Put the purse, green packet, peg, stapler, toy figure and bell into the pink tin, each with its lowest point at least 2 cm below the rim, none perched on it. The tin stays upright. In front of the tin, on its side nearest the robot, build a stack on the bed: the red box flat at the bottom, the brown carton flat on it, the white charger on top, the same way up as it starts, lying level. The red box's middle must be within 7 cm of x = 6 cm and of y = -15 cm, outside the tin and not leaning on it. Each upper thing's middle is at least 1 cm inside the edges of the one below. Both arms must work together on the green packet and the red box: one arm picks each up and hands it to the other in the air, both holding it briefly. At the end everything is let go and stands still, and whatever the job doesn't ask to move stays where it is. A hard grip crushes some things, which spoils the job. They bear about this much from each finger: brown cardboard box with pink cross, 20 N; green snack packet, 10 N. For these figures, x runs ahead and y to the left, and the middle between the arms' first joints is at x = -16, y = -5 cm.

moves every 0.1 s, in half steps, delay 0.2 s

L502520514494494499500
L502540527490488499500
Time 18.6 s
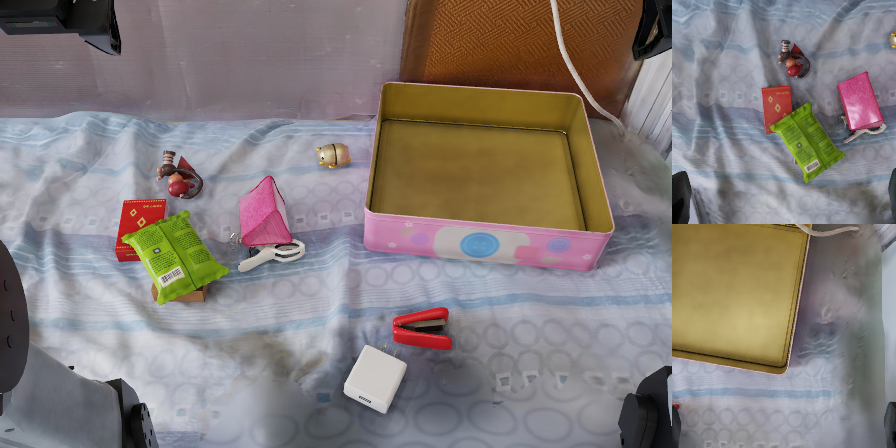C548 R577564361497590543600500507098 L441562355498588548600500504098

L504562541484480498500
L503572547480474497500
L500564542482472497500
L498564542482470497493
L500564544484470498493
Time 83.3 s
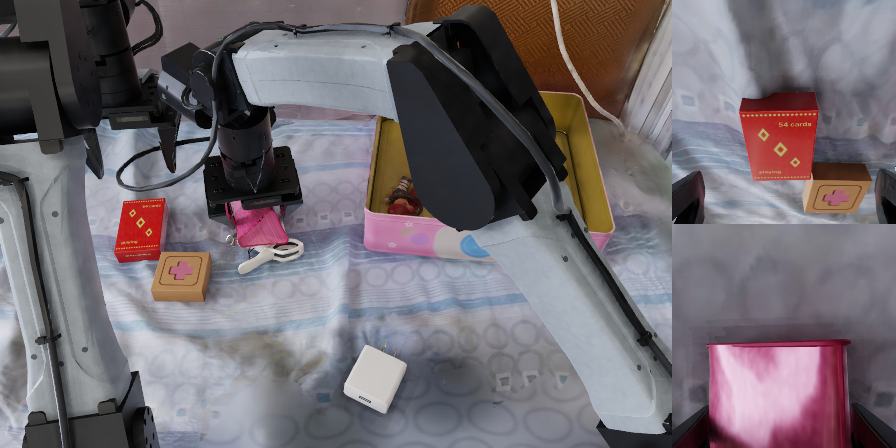C548 R473634374496599516597500523061 L438618378502598480600500510084

R502504498498500500492
R502504498500500500492
R502504498500500500492
R504504499500500498492
R502502498498500498495
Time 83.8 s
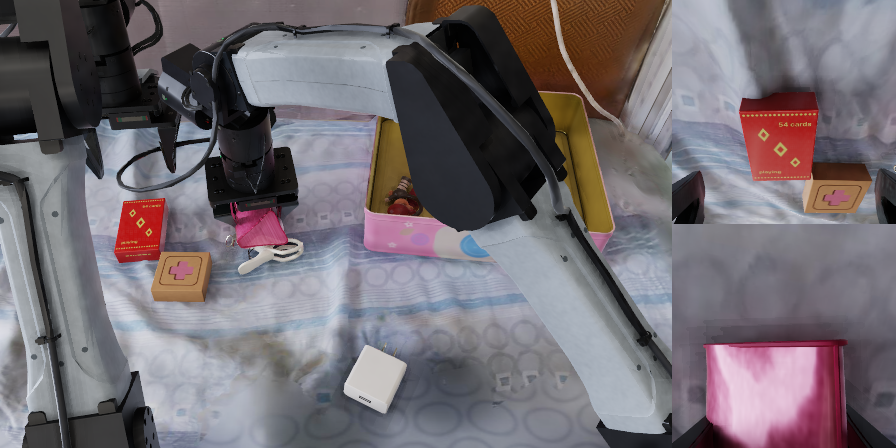C548 R474634374496599516597500523052 L438618378502598480600500510084

R502502498498500500495
R500500500500500500506
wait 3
R500472500
R500444500
R495402503504502503500
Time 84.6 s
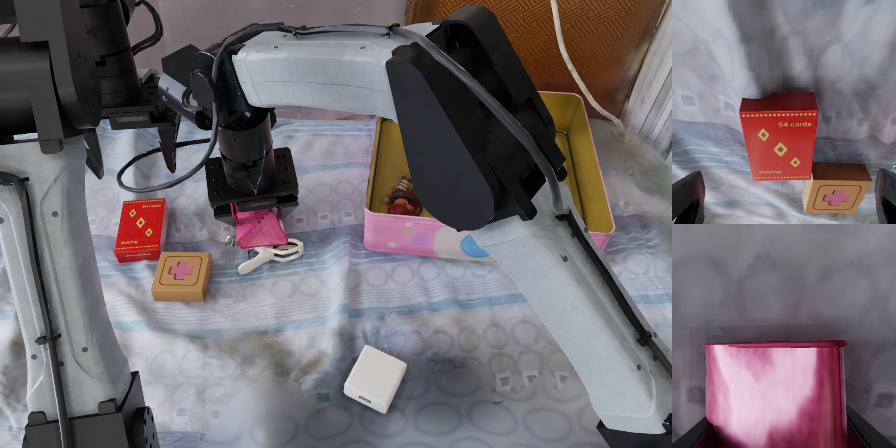C548 R474634374497599515597499523052 L438618378502598480600500510084

R479366517513504510500
R489350533520506515500
R506352541524508516500
R537392548523512511500
R557412563527514512500
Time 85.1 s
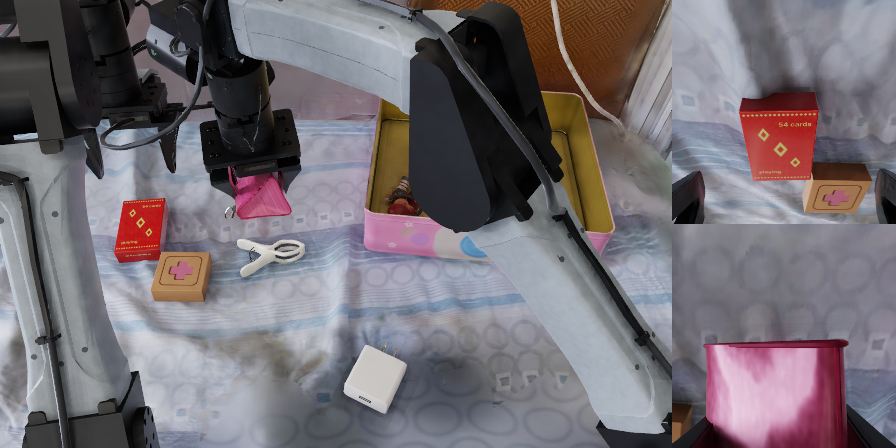C548 R477617372501599512597497523052 L438618378502598480600500510084

R572424563527512510500
R580426558527510508500
R579428556527506508500
R577434554527506508500
R579440554525506506500
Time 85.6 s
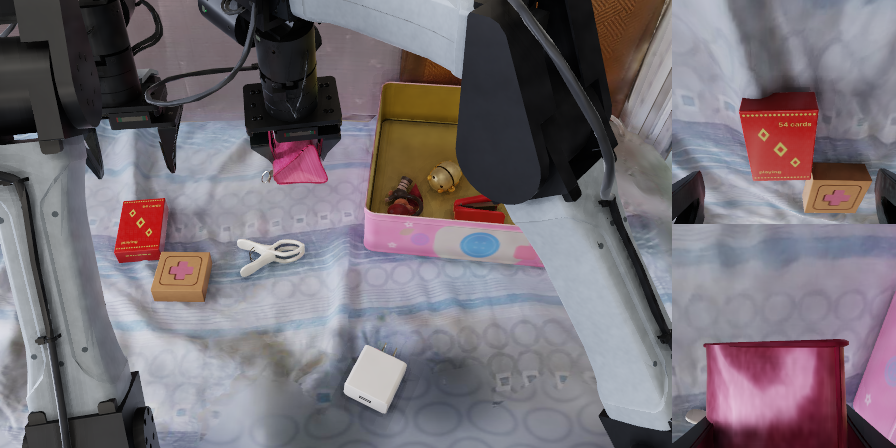C548 R490612382499598520599498514052 L438618378502598480600500510084

R579442552526506504500
R579442552526504504500
R579440552526504504500
R579438552526504504500
R579438554526504504500
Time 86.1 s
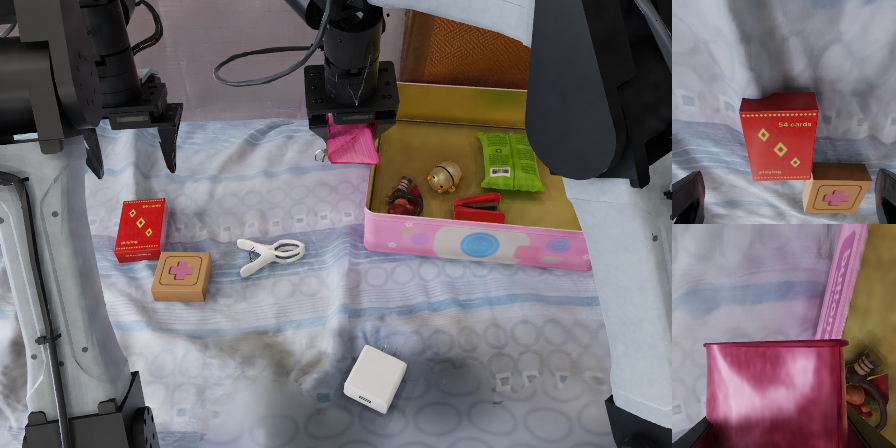C548 R506612392499596526600499508052 L438618378502598480600500510084

R579442554526504502500
R579446554526504502500
R577448552526506502500
R569464551526506502500
R561480549526504502500
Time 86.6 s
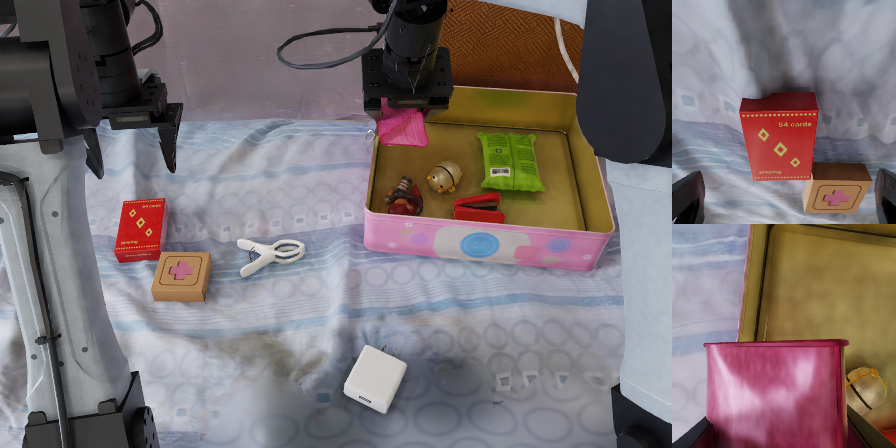C548 R522613402500594534600499503052 L438618378502598480600500510084

R554490546524504500500
R537506538520504499500
R519512535518502499500
R510520528514502498500
R509514522510502497500
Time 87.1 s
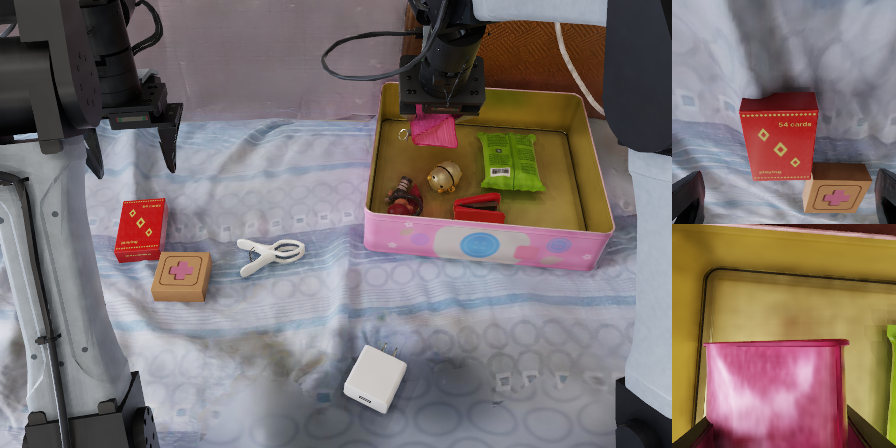C548 R531620410500590543600501499052 L438618378502598480600500510084

R509520520508504497500
R511516520508504497500
R509514522508504497500
R510506518508504497500
R510502518508504497500
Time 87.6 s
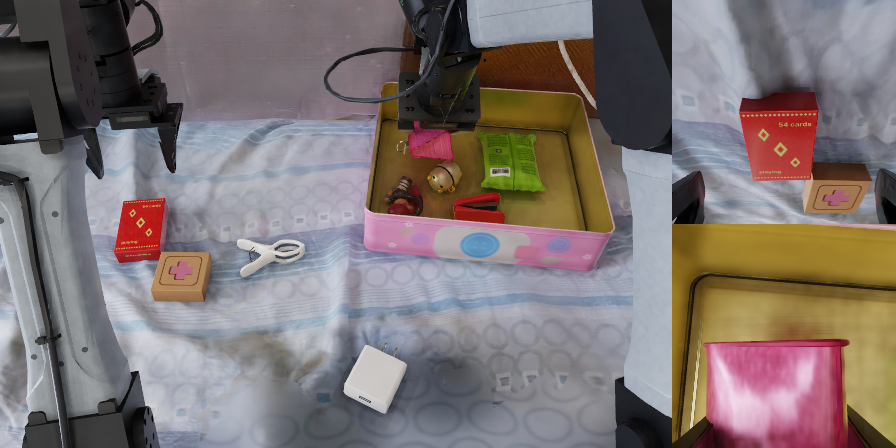C548 R531627411499590545600501499052 L438618378502598480600500510084

R508504515507504497500
R508508515505502497500
R508512513
R508514511
R507514509
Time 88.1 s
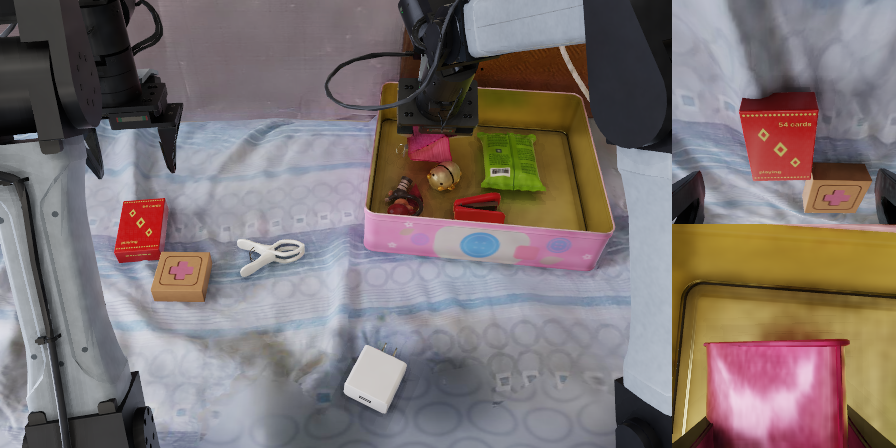C548 R532628413499588547600501499052 L438618378502598480600500510084

R507508507
R504492513506502499500
R502480516508502499500
R504478515508502499500
R504478515508502499500
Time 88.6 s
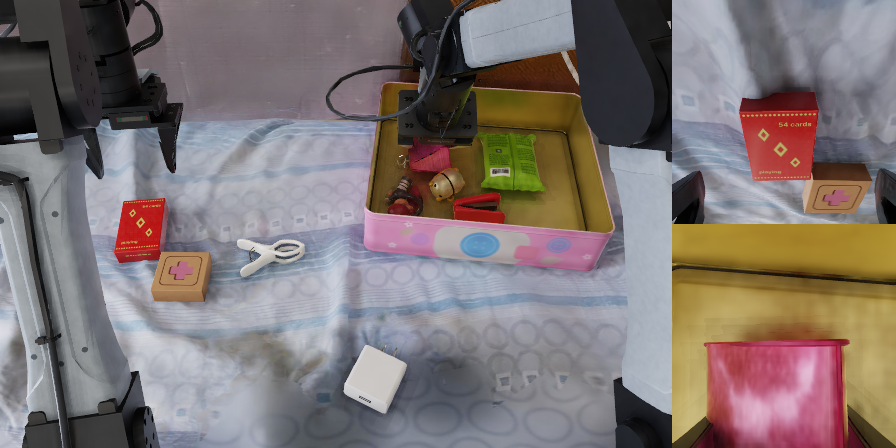C548 R532633413501590545600500499052 L438618378502598480600500510084

R504480515508502499500
R502480512508502499500
R503482510
R501484506
R499486506
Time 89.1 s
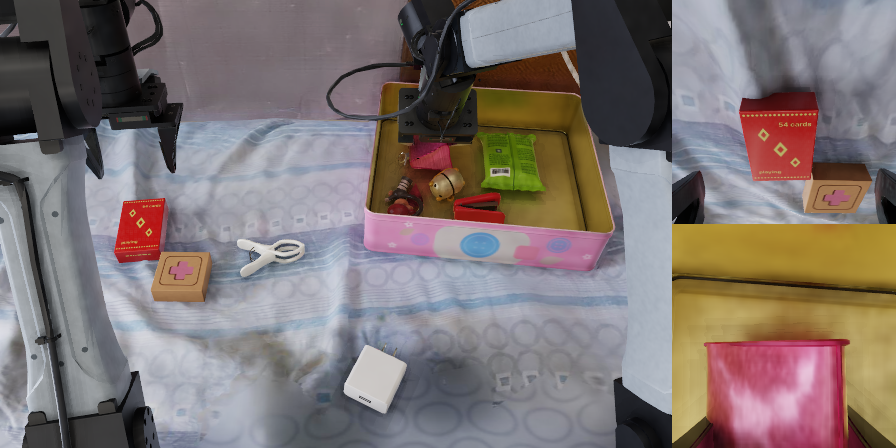C548 R533632414501589546600499498052 L438618378502598480600500510084

R499486506
R497486504
R497486504
R497488504
R497488504
R497488504
R497488504
R498492502
R498496502
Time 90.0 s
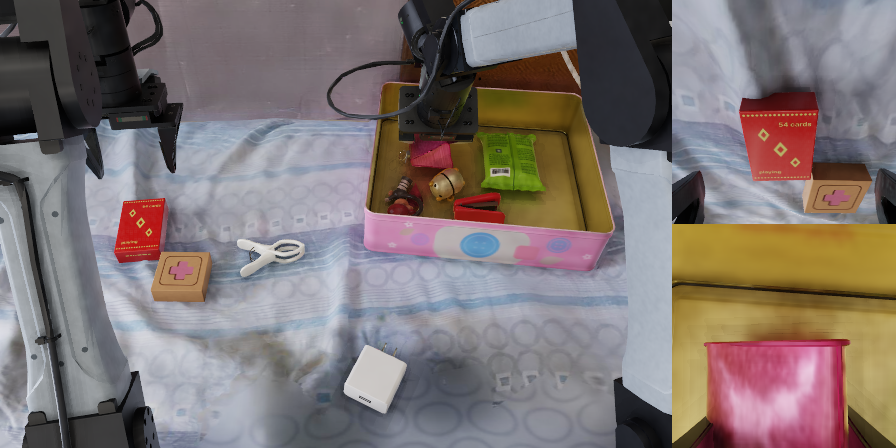C548 R533631414502588547600499498052 L438618378502598480600500510084

hold
hold
hold
R500500500500500500514
R500498502500500500508
hold
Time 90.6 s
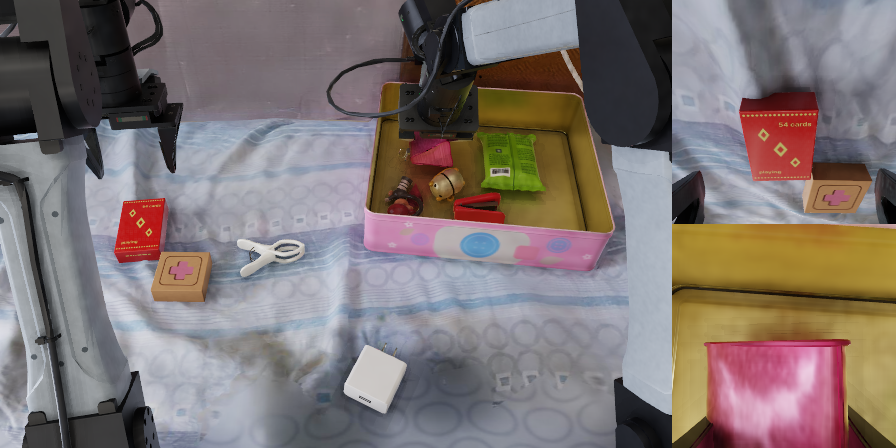C548 R533631414502588548600499498057 L438618378502598480600500510084

hold
hold
hold
hold
R500502498498500500507
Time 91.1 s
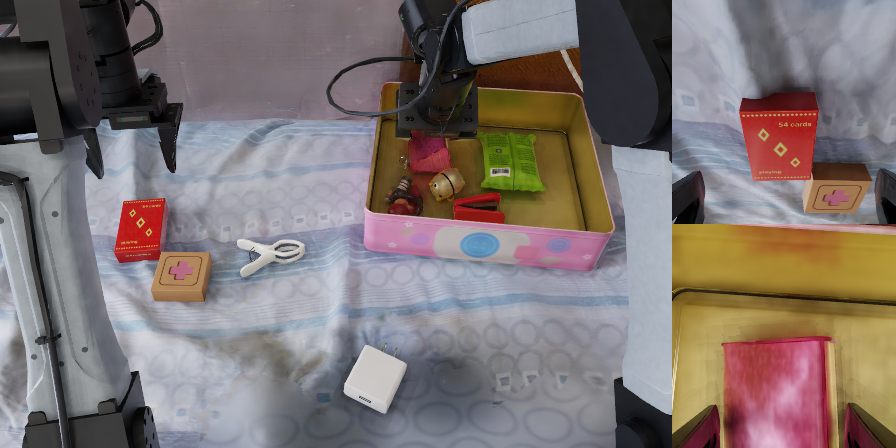C548 R533630415501588548600500498060 L438618378502598480600500510084

R500504498498500500507
R500504498
R501504496
R501504496
R500504498
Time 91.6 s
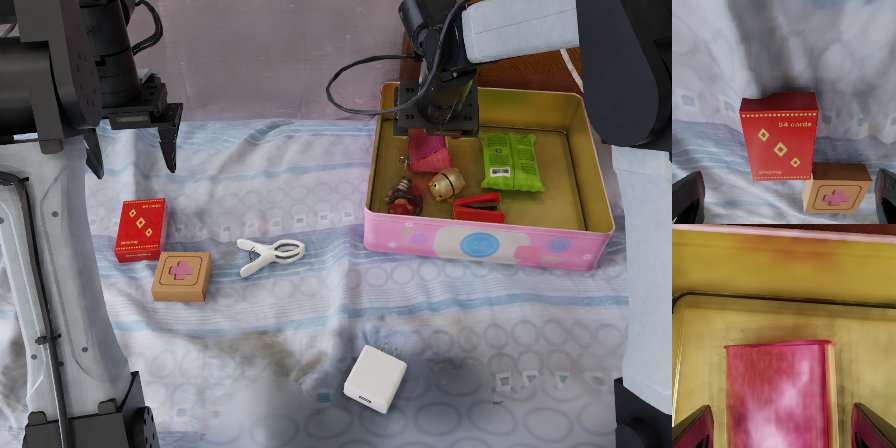C548 R533630415501588548600500498067 L438618378502598480600500510084

R499474490
R499444482498496500500
R490402474498480502500
R480368473499466504500
R462388470497452504500
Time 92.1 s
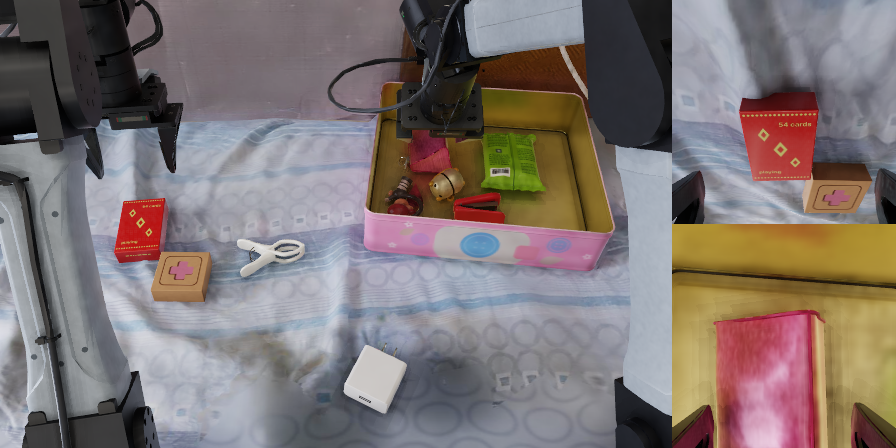C548 R534626410503590543600497499067 L438618378502598480600500510084

R450426466493446503500
R443474459488444500500
R438498453484442498500
R427502449486440500500
R420498450488438500500
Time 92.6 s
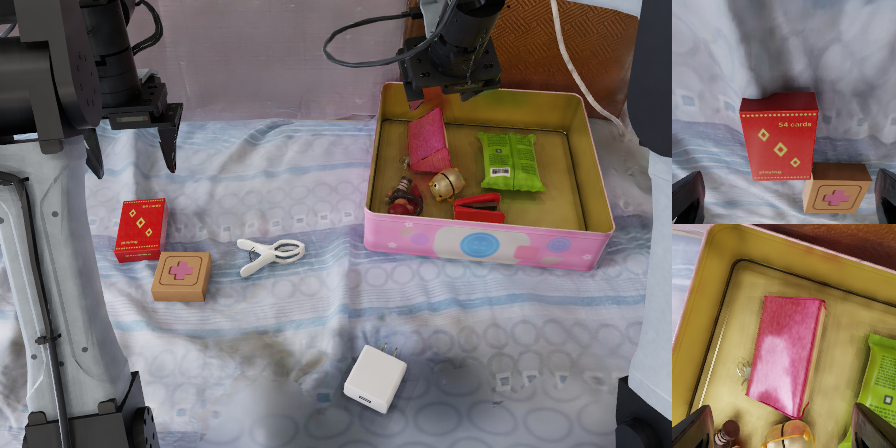C548 R530610404494593537596496526067 L438618378502598480600500510084

R421500446486438500500
R421500446486440500500
R419506446486440500500
R421512444484440498500
R421520444484440496500
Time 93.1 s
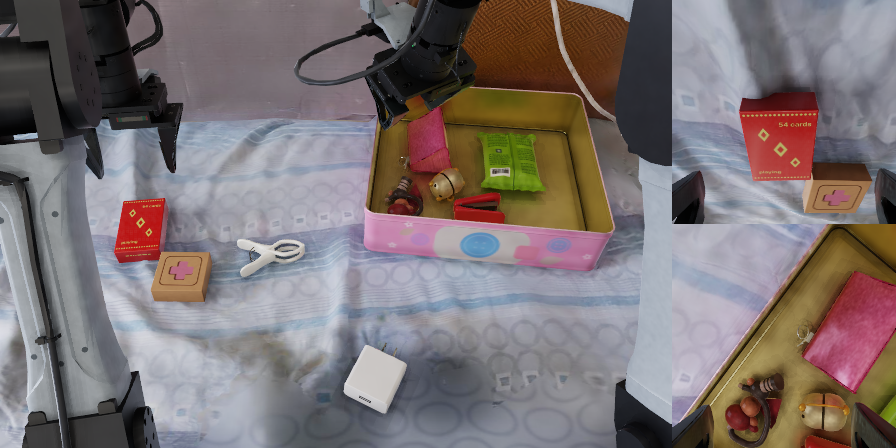C548 R518607394486596526581496558067 L438618378502598480600500510084

R423528444485442492500
R426536443485442490500
R428536443486442488500
R428534443486444488500
R429532443486444488500
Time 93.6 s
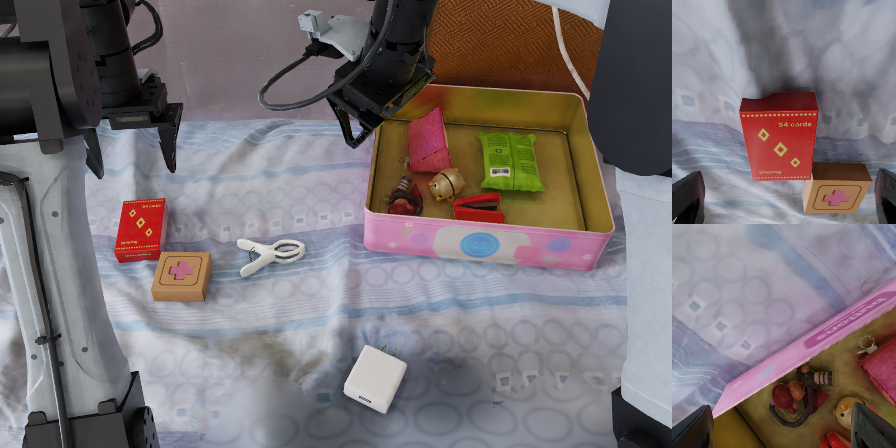C548 R506605383485598515556496583067 L438618378502598480600500510084

R431534443486444488500
R433538446486444486500
R437542448486444486500
R440546451486444486500
R446552454490448486500
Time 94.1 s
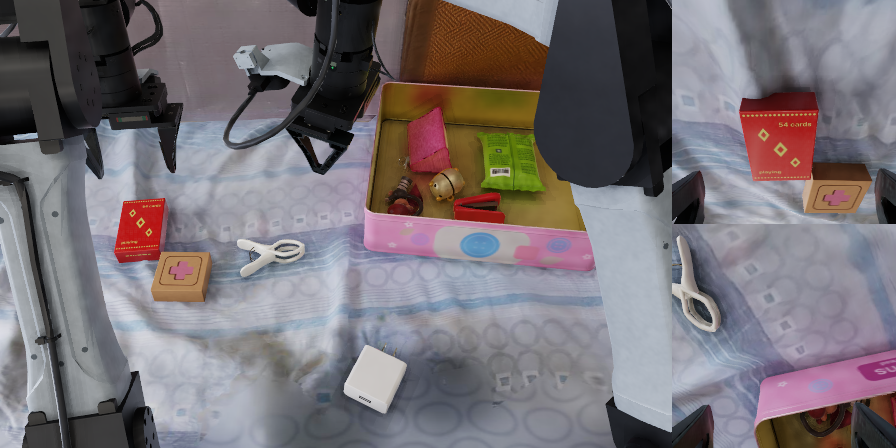C548 R494606373490599506524497597067 L438618378502598480600500510084

R453554459492452487500
R461554462492460485500
R474548474494472487500
R479548479494476489496
R483546481494480489500
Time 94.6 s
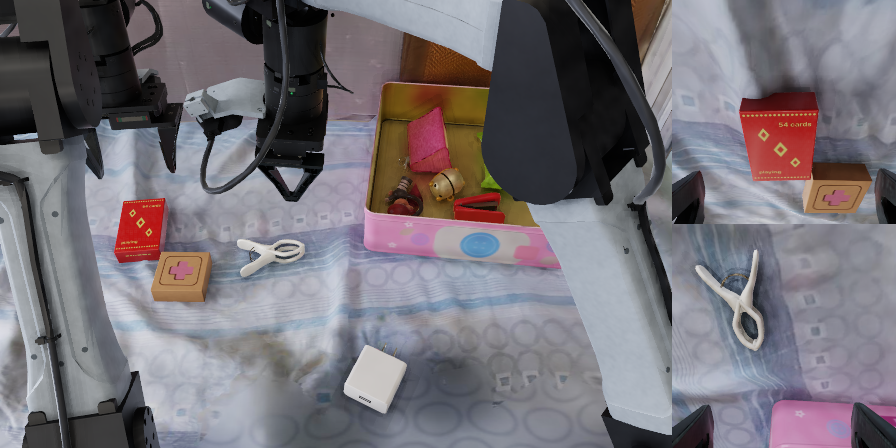C548 R485610366495600502497498600067 L438618378502598480600500510084

R483548479494480489500
R483550477494480489500
R485548478494482489500
R487550478492482489500
R485552478492484489500
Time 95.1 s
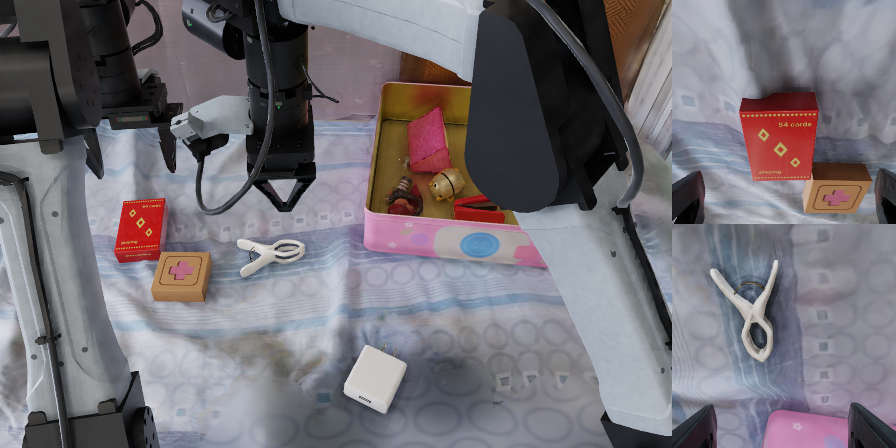C548 R483611364497600502487497599063 L438618378502598480600500510084

R486548482493486491500
R490542484493490491500
R494536487493492493500
R494536489493494493500
R494536489493496493500
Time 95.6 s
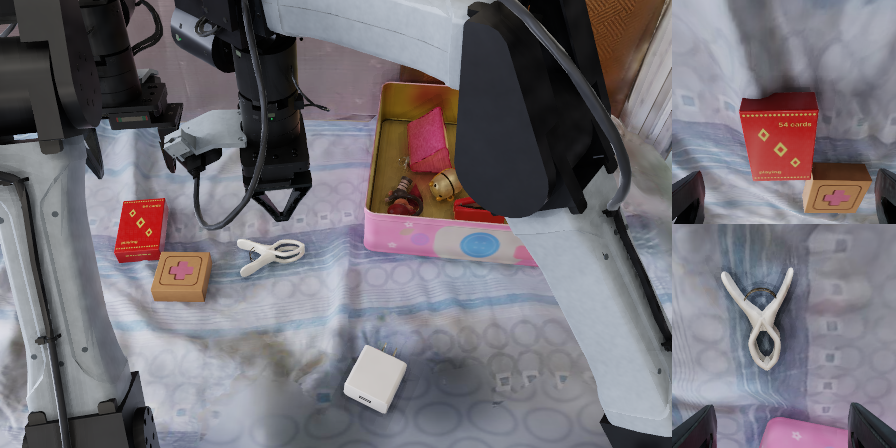C548 R482613363499600502481498598063 L438618378502598480600500510084

R494536487493496493500
R496532487493498495500
R497518492
R501510494
R501506496
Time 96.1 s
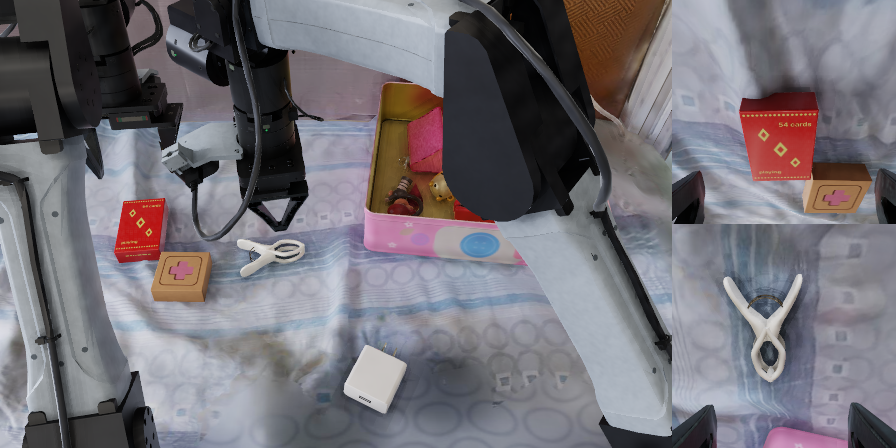C548 R481617362502600500480500598063 L438618378502598480600500510084

R501506496
R501506496
R501504496
R501504496
R501502496
R503502496
R503502496
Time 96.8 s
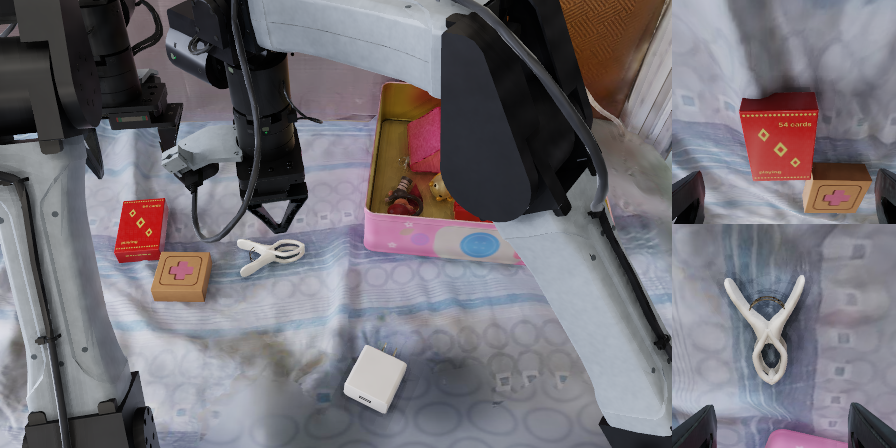C548 R481618362502600499480501598063 L438618378502598480600500510084

hold
hold
hold
hold
R503528492
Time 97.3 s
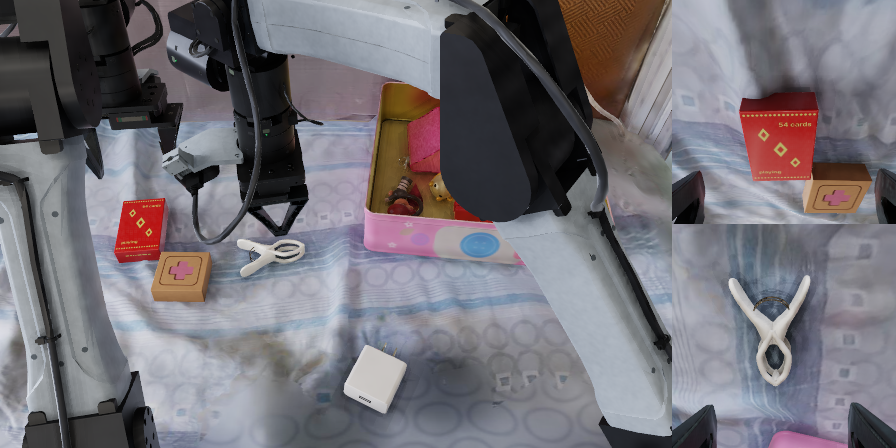C548 R481618362502600498480502598063 L438618378502598480600500510084

R506550487
R508540485
R501518492
R492506501507500507500
R494504501507500507500
R494500501507500507500
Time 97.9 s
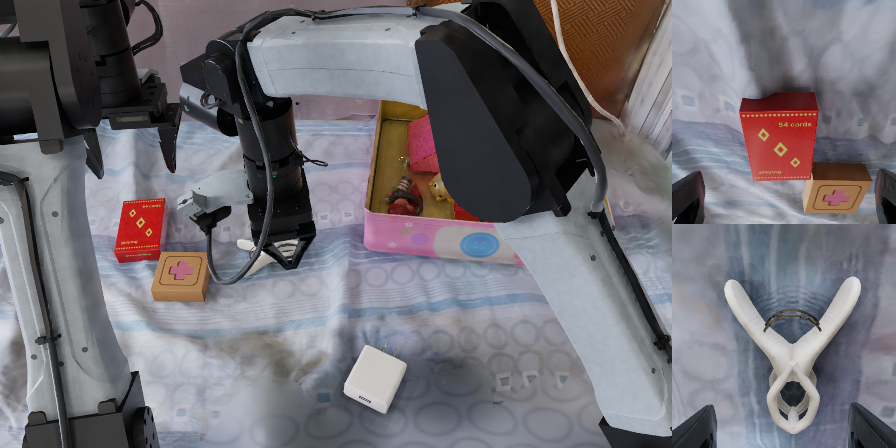C548 R484632359506600496479506598063 L438618378502598480600500510084

R494492501507500505500
R492486503507500505500
R489486504507500507500
R491490507507500507500
R493496505505500505500
